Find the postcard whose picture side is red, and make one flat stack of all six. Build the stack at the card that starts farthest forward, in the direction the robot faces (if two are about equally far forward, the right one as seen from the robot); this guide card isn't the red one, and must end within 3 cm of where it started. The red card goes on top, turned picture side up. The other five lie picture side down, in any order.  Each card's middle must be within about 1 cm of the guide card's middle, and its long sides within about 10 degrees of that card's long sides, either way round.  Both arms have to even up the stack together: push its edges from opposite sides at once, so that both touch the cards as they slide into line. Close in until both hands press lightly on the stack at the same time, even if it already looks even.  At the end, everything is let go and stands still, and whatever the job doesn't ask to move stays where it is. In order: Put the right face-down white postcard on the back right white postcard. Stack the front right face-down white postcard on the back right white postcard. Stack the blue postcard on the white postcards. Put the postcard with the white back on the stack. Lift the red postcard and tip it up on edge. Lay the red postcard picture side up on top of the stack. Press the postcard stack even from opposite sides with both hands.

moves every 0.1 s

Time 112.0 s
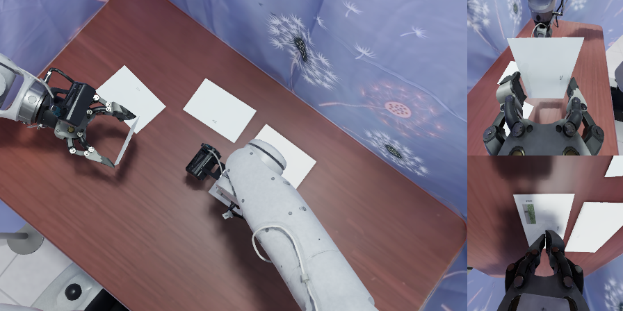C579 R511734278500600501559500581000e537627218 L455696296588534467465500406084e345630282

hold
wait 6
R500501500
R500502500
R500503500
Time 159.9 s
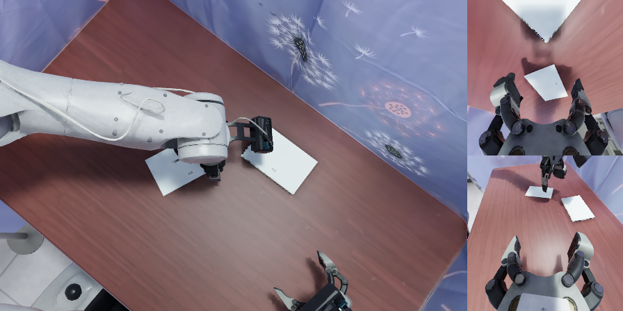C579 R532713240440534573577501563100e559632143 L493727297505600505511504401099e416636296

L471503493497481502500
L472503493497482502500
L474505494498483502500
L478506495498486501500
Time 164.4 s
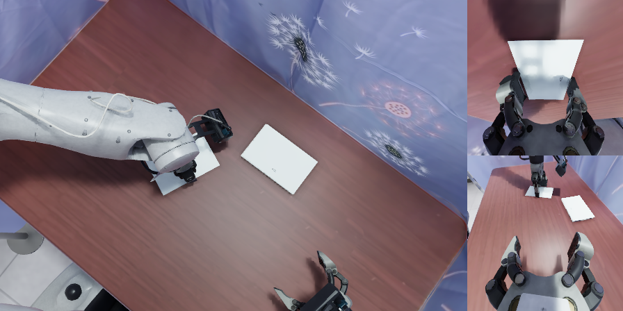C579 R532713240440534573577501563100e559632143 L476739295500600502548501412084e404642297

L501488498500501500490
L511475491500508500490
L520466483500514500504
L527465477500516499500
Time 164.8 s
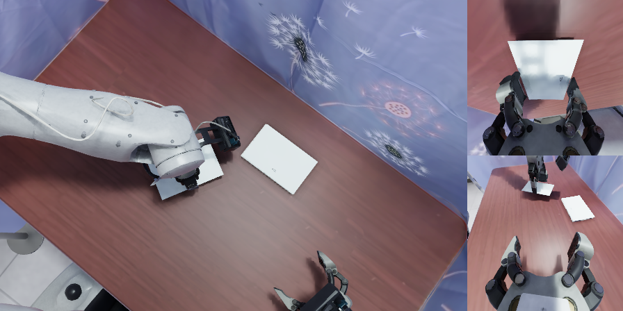C579 R532713240440534573577501563100e559632143 L480730289499600501536501407084e407639298

L527468476500516499490
L516481487501510499490
L507492497501503499504
hold
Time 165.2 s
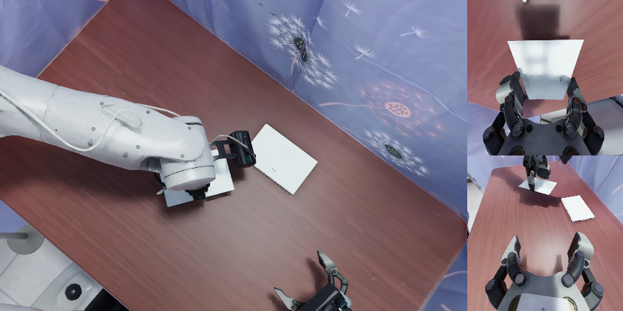C579 R532713240440534573577501563100e559632143 L485724284500600501526501403084e411636298

L501499501500500500490
hold
L501499501500500500504
hold
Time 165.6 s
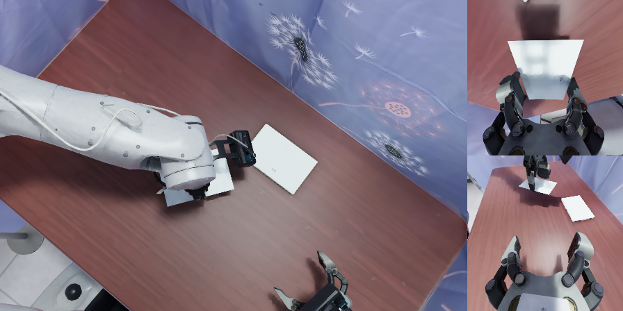C579 R532713240440534573577501563100e559632143 L485724285500600501526501403084e411636298

L501499500500500499490
hold
L500499500500500500504
L500500500
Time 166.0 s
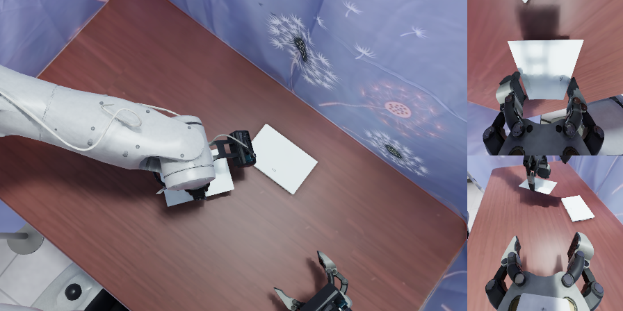C579 R532713240440534573577501563100e559632144 L485724285500600501525501403084e411635298

L501500500500500500490
R495500503501498500500 L500497498498502495490
R490500506501496501500 L498494496497504491504
R484499509501495502506 L494494495495505487500
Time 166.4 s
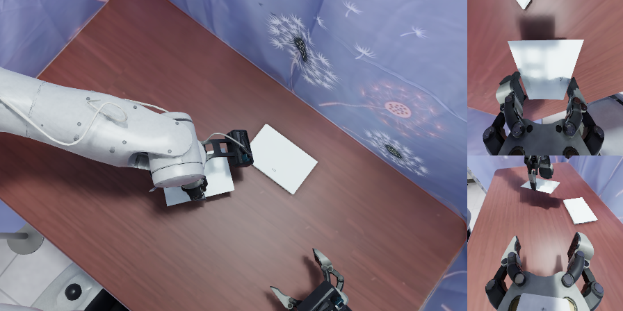C579 R529713242437533571575501566101e560633146 L485722284510599498521496402084e405635299

R481499510501494502506 L494493493494506485490
R478498512501492502507 L492493494495506484490
R477498514501491503500 L492493493495506484504
R476497515502492503505 L491493494496506484500
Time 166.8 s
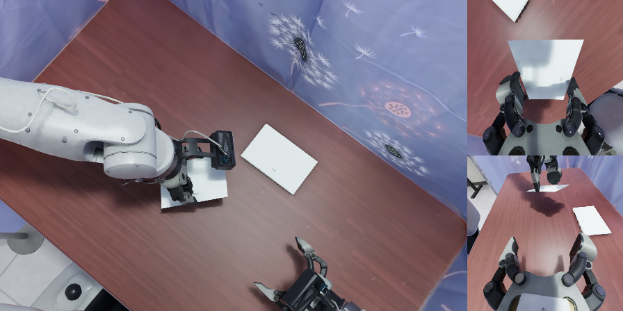C579 R520713246429530564568503574109e560636152 L484718281534594489509485402084e388635300

R476497515502492503500 L492493495496506484490
R475497515503492504505 L492493494496506484490
R476497515503492504500 L492493495497505484504
R475499514502492504500 L492493494498505484500
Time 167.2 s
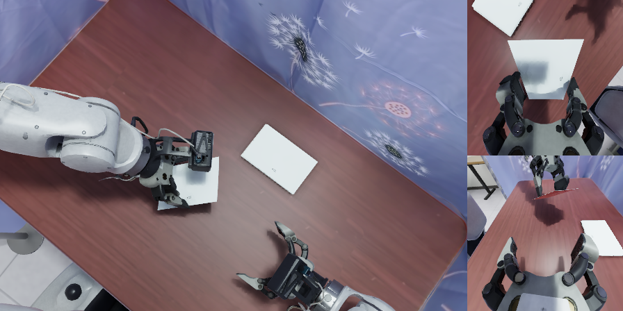C579 R511711252421523556559504581114e559640161 L482714279555582481496480402084e374634298

R475499514503492504500 L492494494498505484500
R474499514503493504500 L492494494498505484500
R475499513503493504500e492515520 L491494494498504484500
R474499512503493505500 L491495493498504483500e477503488
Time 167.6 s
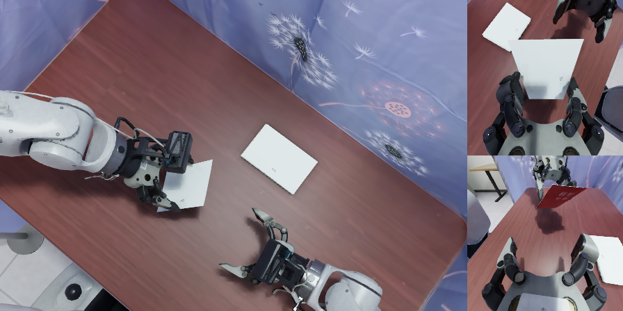C579 R501711257414516549550503587114e557645170 L480710277572564474483480403084e364634294

R475499514503493505500 L491496493498504483500e481505488
R474499513503493505500 L491496495498503484500
R474499514504494505500 L491495496499503484500
R474500512503495504500 L491495495500503483500
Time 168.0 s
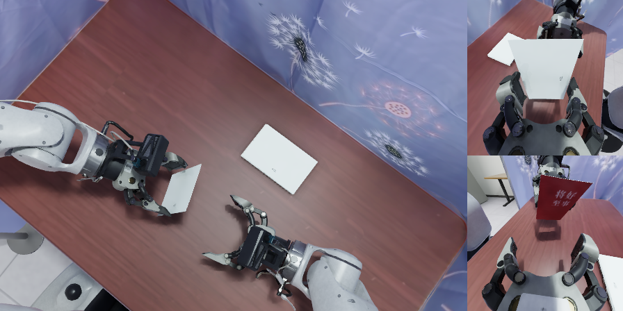C579 R491710262409508541542502591114e553650179 L478706274585542469472485405084e359635291

R474500512502495504500 L491496495500502483500
R474499512503496504500 L491497494499502484500
R473499512503497503500 L491497493499502484500
R474499511502497503500 L493497493499502484500
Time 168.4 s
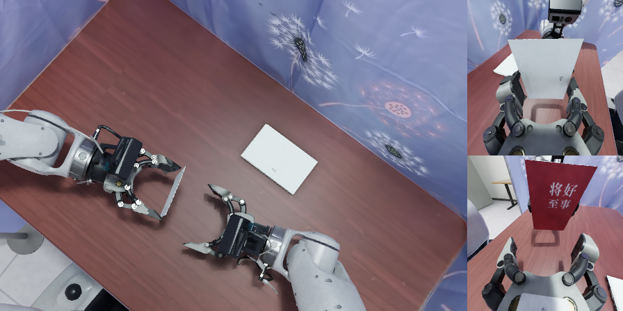C579 R481710267407502537537501593114e548654186 L476702272592518466466493406084e357638288

R478499509501498502500 L494498493500501486500
R484500506 L496499495500500490500
R487500505 L496500495500501493500
R487500505501499501500e495500510 L497500497500501494500
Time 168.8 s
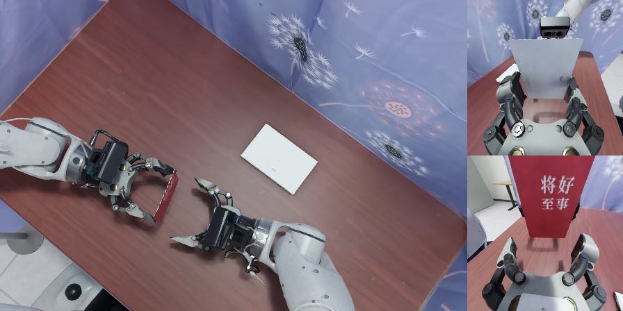C579 R475710269407501536536501593114e545656189 L474700271594504465465499406084e359642287

R488499504e495500510 L498500497500500495500
R491500504 L498501497500500496500
R496499504 L498501497
R496500503 L499502498
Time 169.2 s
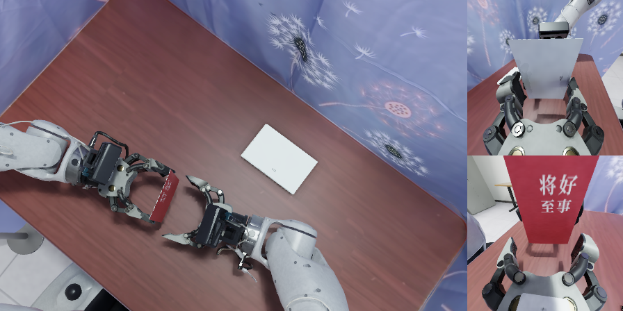C579 R472710270406500535535500594114e543656192 L474700271594500465465500406084e359643287

R495500503 L499502498e498504496
R493500503 L499502498e498504496
R493499503 L500501498
R495499502
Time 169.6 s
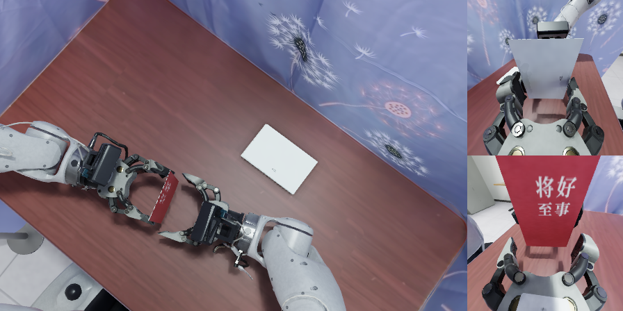C579 R470710271406500535535500594114e543656192 L473700270594500465465500406084e359644286

R498499501
hold
hold
hold
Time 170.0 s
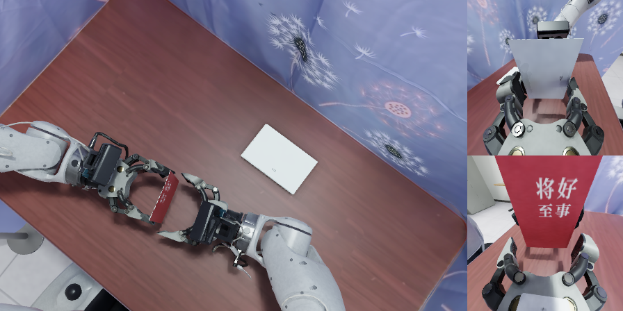C579 R469709271406500535535500594114e543656192 L474700270594500465465500406084e359644286

hold
hold
hold
R500500500500500500463
R500500500500500500463
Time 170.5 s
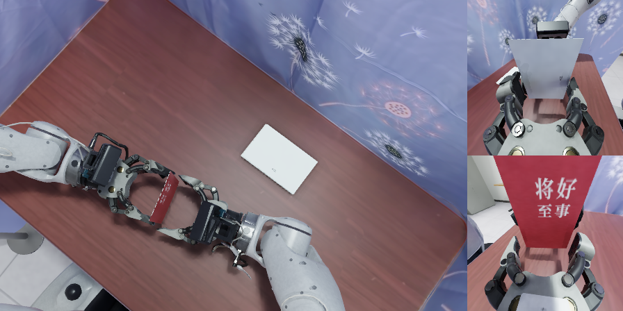C579 R470709272406500535535500594096e543657192 L474700270594500465465500406084e359644286

R500500500500500500475
R499500499500500500490
R499500499500500500490
R499500499500500501490
hold
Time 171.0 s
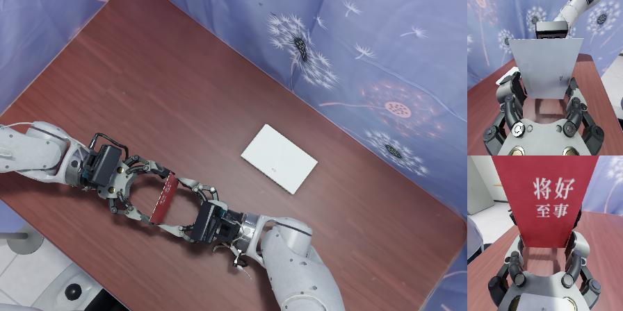C579 R470709272406500535535500594088e543657192 L474700270593500465465500407084e359644286

hold
hold
hold
L500500501500500500527
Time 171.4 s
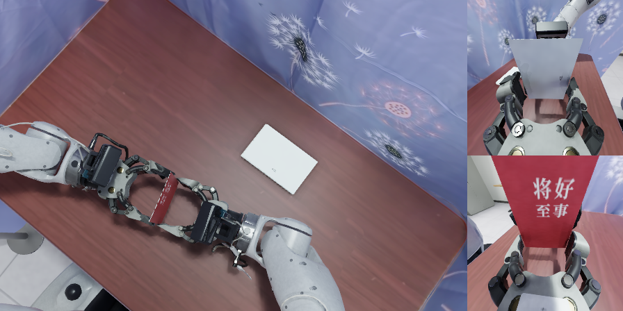C579 R470709272406499535535500594088e543657192 L474700270593500465465500407087e359644286

L500500501500500500527
L500501501500500500519
hold
hold
